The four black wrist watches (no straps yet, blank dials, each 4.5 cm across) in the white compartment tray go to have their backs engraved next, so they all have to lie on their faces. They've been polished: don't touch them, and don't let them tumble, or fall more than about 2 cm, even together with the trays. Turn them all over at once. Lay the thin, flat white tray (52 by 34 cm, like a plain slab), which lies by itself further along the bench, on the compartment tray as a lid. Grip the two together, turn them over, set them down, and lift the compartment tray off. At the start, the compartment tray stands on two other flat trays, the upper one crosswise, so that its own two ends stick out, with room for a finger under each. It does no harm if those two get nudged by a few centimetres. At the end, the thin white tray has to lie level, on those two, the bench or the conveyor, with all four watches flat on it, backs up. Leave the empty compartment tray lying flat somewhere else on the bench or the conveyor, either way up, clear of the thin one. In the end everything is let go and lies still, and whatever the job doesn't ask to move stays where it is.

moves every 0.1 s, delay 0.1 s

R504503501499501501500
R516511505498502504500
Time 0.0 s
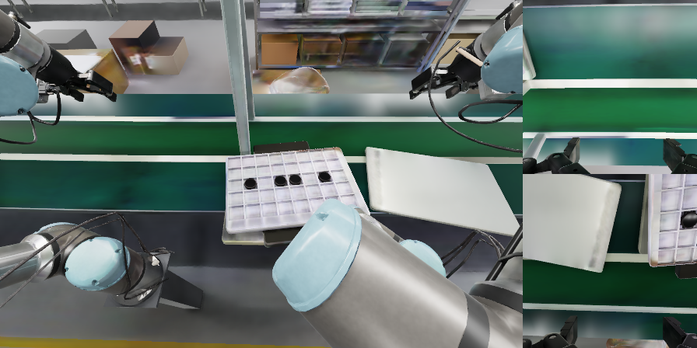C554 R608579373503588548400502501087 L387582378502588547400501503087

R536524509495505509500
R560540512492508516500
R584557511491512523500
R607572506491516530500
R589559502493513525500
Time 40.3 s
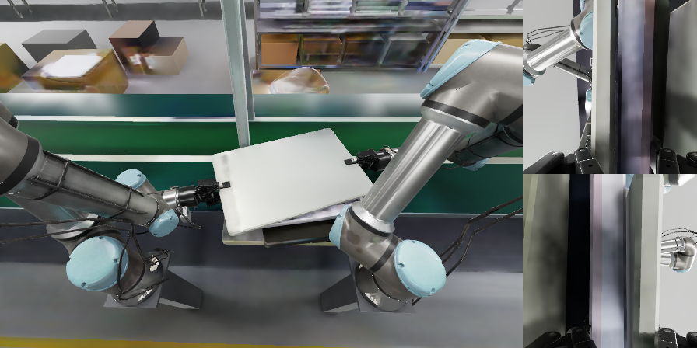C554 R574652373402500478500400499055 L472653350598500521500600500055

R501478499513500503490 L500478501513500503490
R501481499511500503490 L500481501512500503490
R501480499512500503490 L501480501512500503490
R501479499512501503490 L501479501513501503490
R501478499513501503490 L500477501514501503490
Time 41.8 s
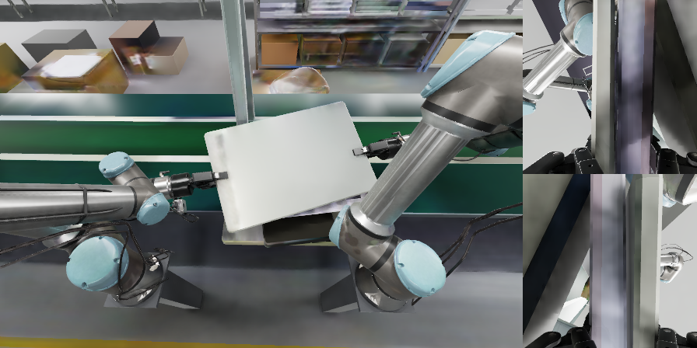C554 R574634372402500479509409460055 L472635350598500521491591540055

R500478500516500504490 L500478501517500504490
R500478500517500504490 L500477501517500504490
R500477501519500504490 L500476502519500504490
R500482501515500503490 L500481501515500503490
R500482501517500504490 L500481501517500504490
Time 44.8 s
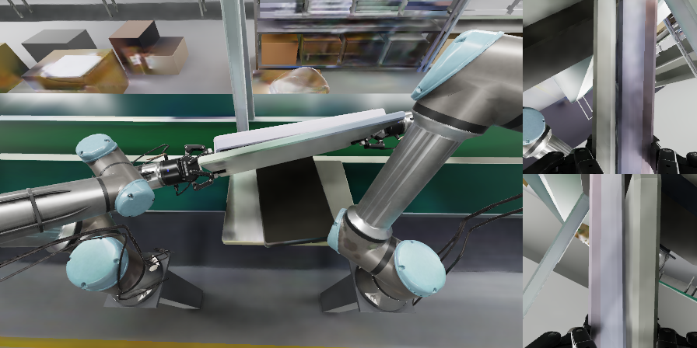C554 R571618380404500473523554419055 L470618352596500527477446581055

R500519502522499507490 L500519499522500507490
R500520501521499506490 L500520499521500506490
R500520501519500506490 L500519499519500506490
R500522500519500506490 L500521499519500506490
R500523500519500506490 L500522499519500506490
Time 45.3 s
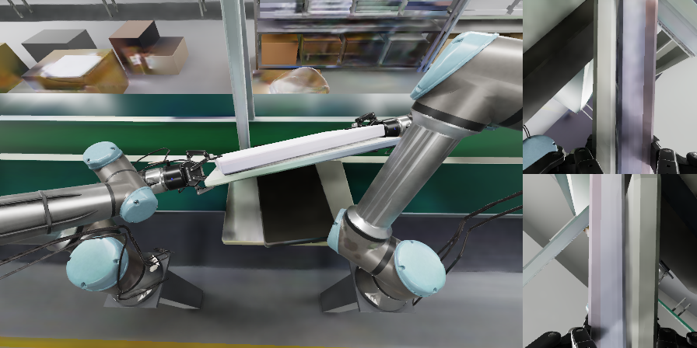C554 R571623381404500473519573435055 L470624352596500527481427565055

R500525499520500506490 L500524499519500506490
R500520500515500505490 L500519499515500505490
R501521499515500505490 L500520499515500505490
R501521499515500504490 L501520499515500504490
R501523498515500505490 L501522499516500505490
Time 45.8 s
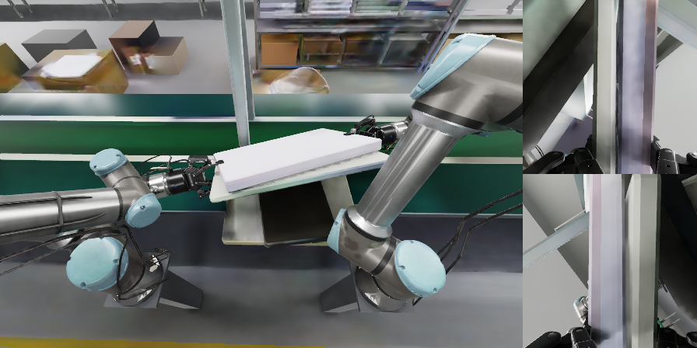C554 R571629381404500473515585449055 L470630352596500528485415551055

R501522498514500504490 L501521499515500504490
R501523498514500504490 L501522499515500504490
R501523498515500505490 L501522499515500504490
R501524498515500505490 L501523499515500505490
R501525497515500505490 L501523499515500505490
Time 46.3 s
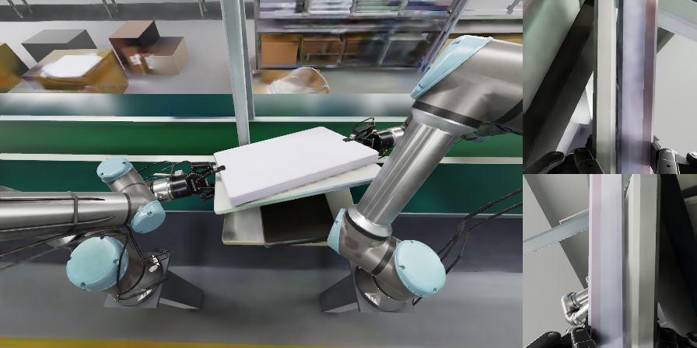C554 R571636381404500473510593465055 L471637352596500527490407536055

R501525497515500505490 L500524499515500505490
R501525497515500505490 L500524498515500505490
R501525497514500504490 L500524498515500504490
R501524497513500504490 L501523498514500504490
R501521497512500504490 L501520499512500503490
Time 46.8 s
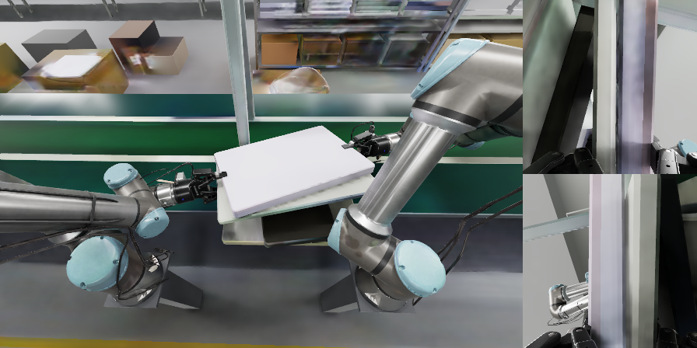C554 R571643380404500473506598480055 L471644351596500527494402521055

R501520497511500503490 L501518499511501503490
R501518497510500503490 L500517499510501503490
R501517497509500503490 L500515499509501503490
R501516498508500503490 L500514499508500503490
R501515498507500503490 L500513500508500502490
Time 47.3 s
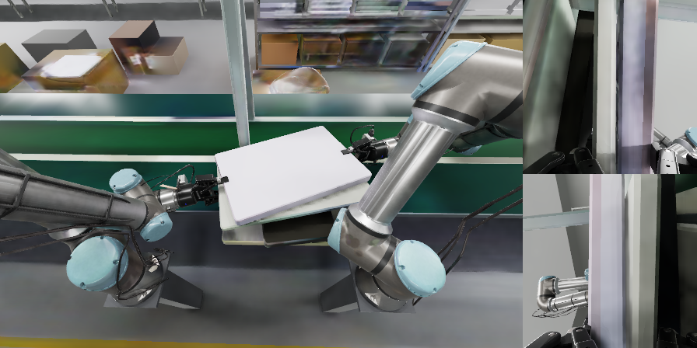C554 R572648379404500473503599490055 L471649351596500527497401511055

R501513498507500502490 L500512500507500502490
R501512498506500502490 L500511500506500502490
R501511498505500502490 L500510500506500502490
R501510498505500502490 L500509499505500502490
R501510498504500501490 L500509499505500501490
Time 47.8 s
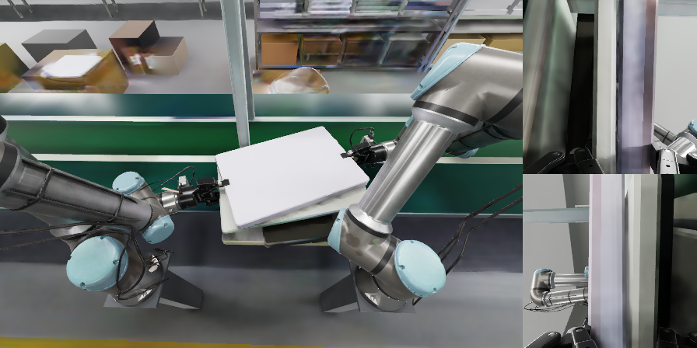C554 R572652379404500473501600497055 L471653351596500527499400503055

R501508499503500501490 L500507499504500501490
R501507499 L500506500
R501506499 L500505500
R500506499 L500505500
R500506499 L500505500
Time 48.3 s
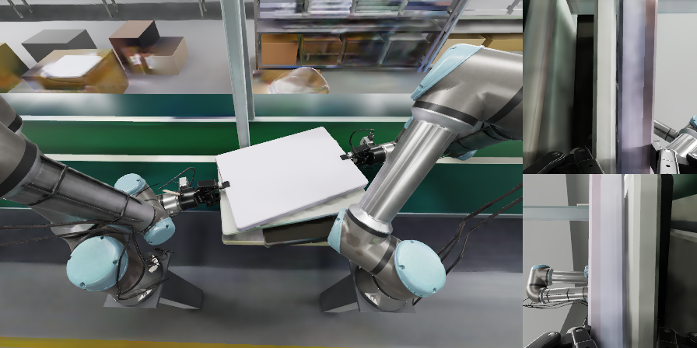C554 R572654379404500473500600500055 L471654351596500527500400500055

R500506500 L500505500
R500506500 L500505500
R500506500 L500505500
R500506500 L500505500
R500506500 L500505500
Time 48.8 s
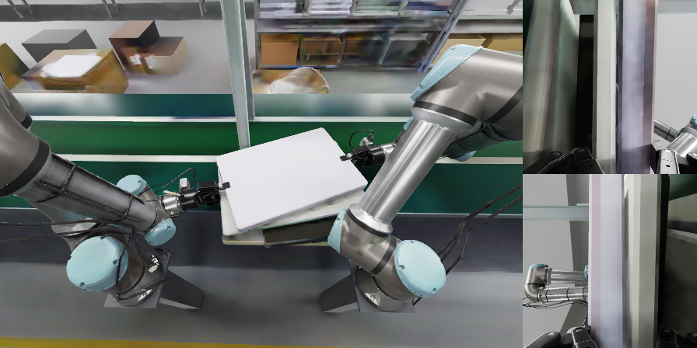C554 R572655379404500473500600500055 L471656351596500527500400500055

R500506499 L500504500
R500506499 L500504500
R500506499 L500504500
R500505500 L500504500
R500504500 L500503500
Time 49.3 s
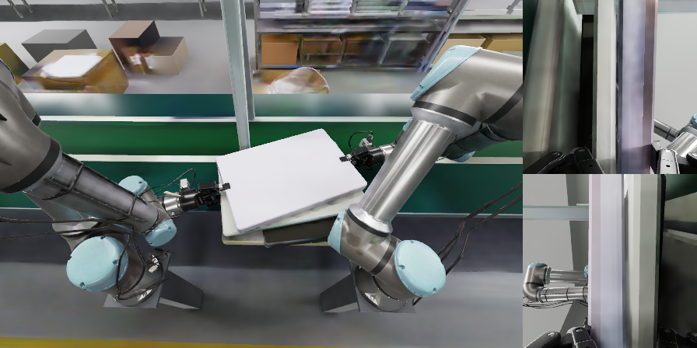C554 R572656379404500473500600500055 L471657351596500527500400500055

R500503500 L500503500
R500503500
R500502500
hold
hold
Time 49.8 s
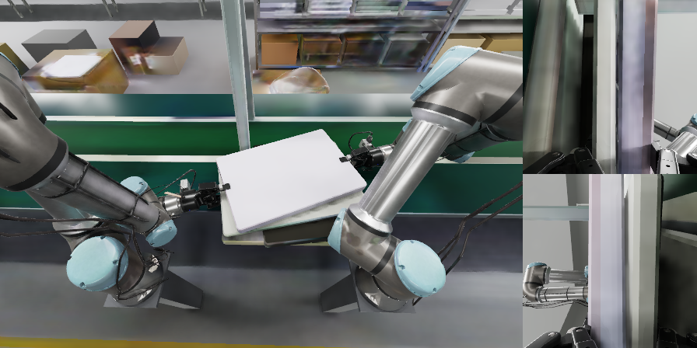C554 R572657379404500473500600500055 L471658351596500527500400500055

hold
hold
hold
R500499500500500500514 L500499500500500500515
R500497499500500500511 L500497500500500500515
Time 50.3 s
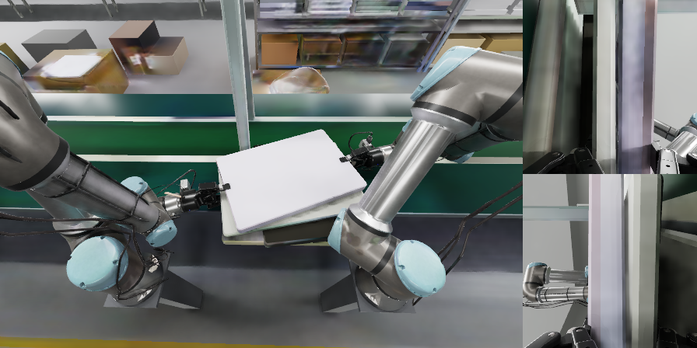C554 R572657379404500473500600500054 L471658351596500527500400500055

R500497499500500500511 L500497500500500500515
R500497500500500500511 L500497500500500500515
R502498506501501500513 L496498500499501500511
R504498511 L493499500
R506498517501501500505 L490499501500502500500
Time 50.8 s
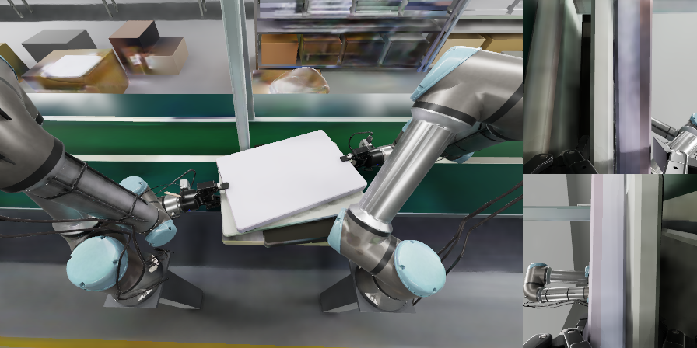C554 R572657379404500473500600500065 L471657351596500527500400500069

R507499521500501500505 L488500501500503500500
R507499523 L487500501500503500500
R507500524 L487501500500503500500
R507500524 L487501500500503500500
R505500519 L490501500
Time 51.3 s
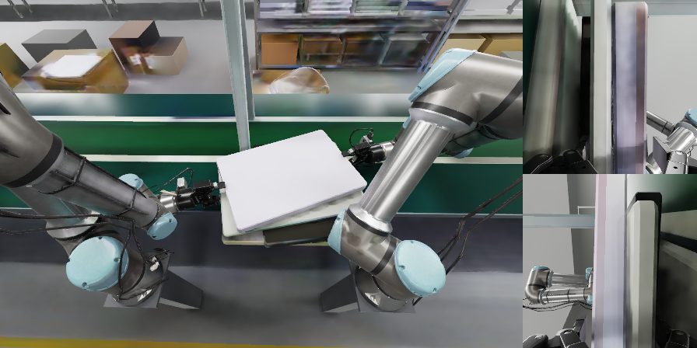C554 R574657385403500474500600500070 L467657351597500524500400500070

R503499519 L490501500500502500500
R500499519500499500500 L489501500500503501500
R499499521 L488501501
R497499523 L487501501500503501500
R497500524500498500500 L486501501500503500500
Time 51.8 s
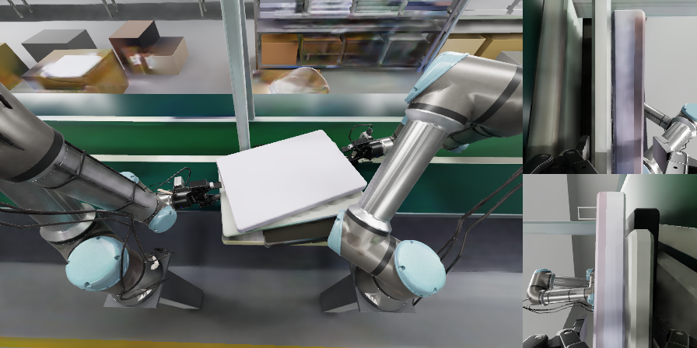C554 R575657391404500474500600500070 L464657351598500521500400500070

R497500525 L486501500499503500500
R496500525 L486501500499503500500
R497499520 L489501500
R497499519500498500500 L489501500500502500500
R496499520 L489501500500503500500
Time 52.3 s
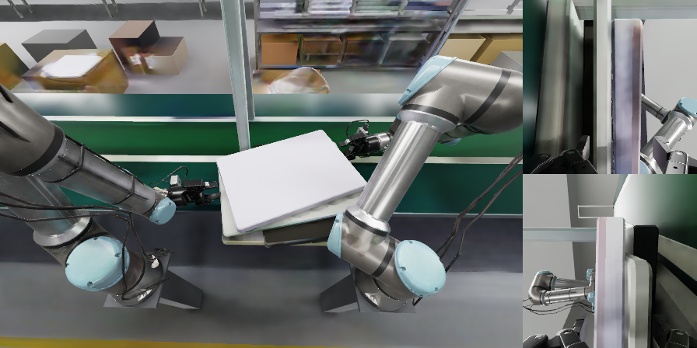C554 R574657398404500472500600500070 L461657351598500518500400500070

R496499521500498500500 L488501500
R495500523501498500500 L487501501500503500500
R495500524501497500500 L487501501
R494500524 L487501501500503500500
R494499524 L487501500500503500500
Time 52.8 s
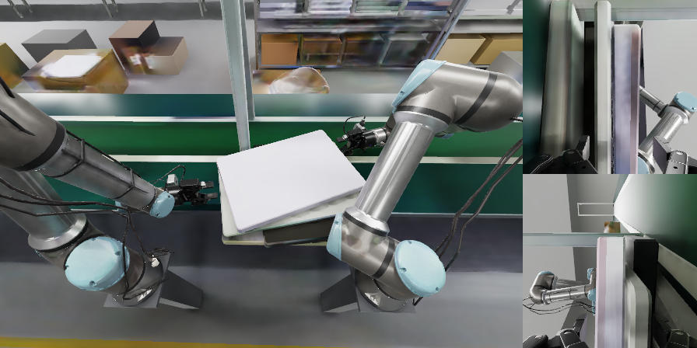C554 R573657404405500470500600500070 L457657351599500516500400500070

R495499519 L489501500
R496499519500498500500 L492501500
R496499520 L495501500
R496500521 L497501500
R495500521500498500500
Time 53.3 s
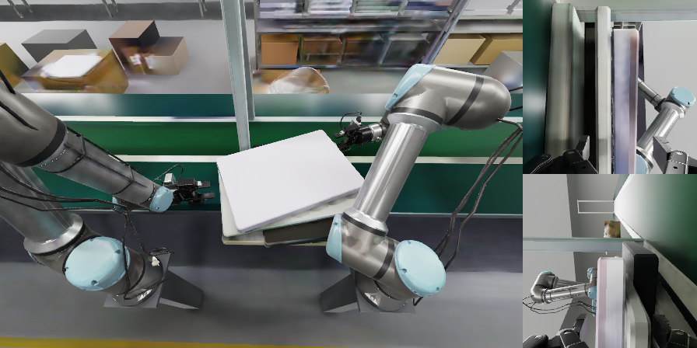C554 R571657411405500468500600500070 L454657351599500513500400500070

R495500520
R495499519500498500500
R496499518
R496499516
R497499515500498500500
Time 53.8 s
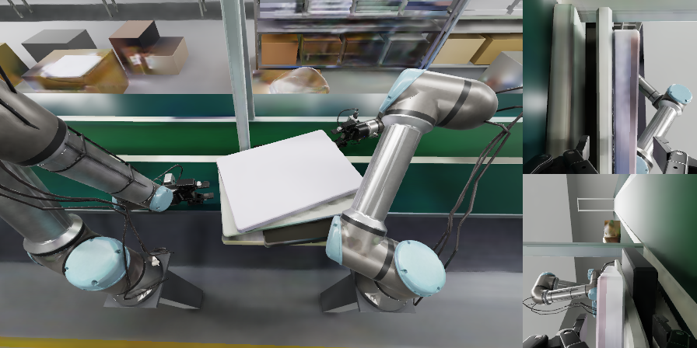C554 R570657416406500466500600500070 L454657351599500513500400500070

R497499513
R497499511500496500488
R496498509500495500488
R496497507500493500488
R496496506500493500490
